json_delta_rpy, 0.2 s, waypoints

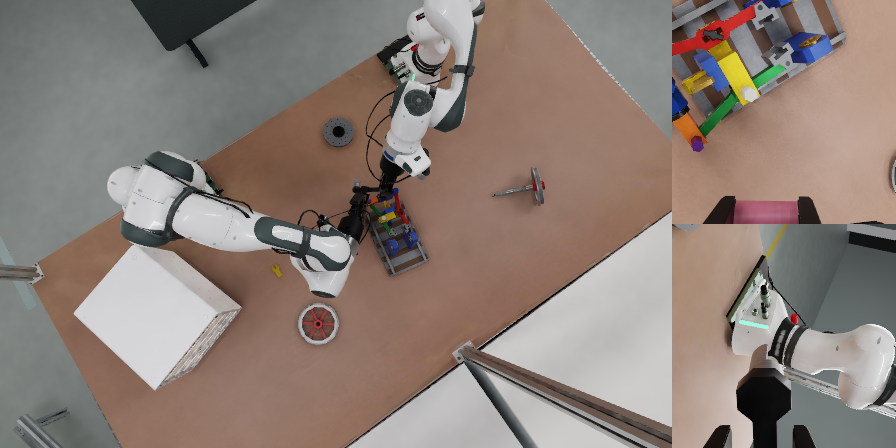R 335 -20 320, -54 78 -32, -39 10 91, 33. L 362 26 339, 22 -30 -93, 73 -58 36, 34. Camera 547 -258 1466, -16 9 -98, 56 83 -1

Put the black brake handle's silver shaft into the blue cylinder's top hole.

{"right": {"position": {"x": 0.0, "y": 7.2, "z": 0.8}, "rotation": {"roll": 0.7, "pitch": 0.4, "yaw": -0.6}}, "left": {"position": {"x": -0.1, "y": 0.1, "z": -0.1}, "rotation": {"roll": 0.1, "pitch": 0.1, "yaw": 0.0}, "grip": 0.00}}
